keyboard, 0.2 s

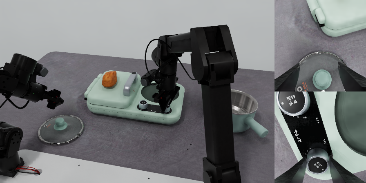R 106 539 743, 0 100 0, 53 0 85, 34. L -283 481 704, 36 69 63, 87 1 -50, 58. Camera 615, 0 54 84, 100 0 0

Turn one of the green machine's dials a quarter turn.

R> d1 f1 z15 L> x1
